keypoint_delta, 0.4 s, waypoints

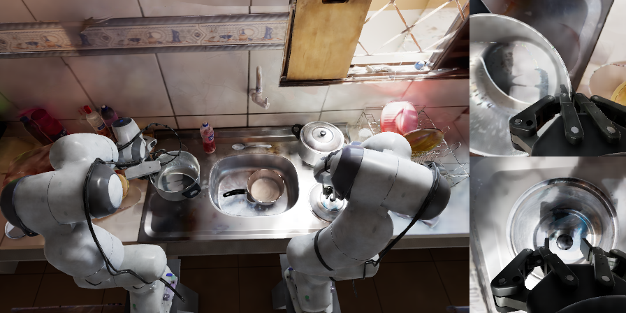R 421 1112 469, 0 99 -14, -100 0 4, 54. L -389 1050 531, 7 98 -17, -94 1 -34, 7. Camera 1152, -2 85 53, 100 2 0

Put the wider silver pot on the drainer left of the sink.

R498431528503500506494499502 L500503492471501490534499512
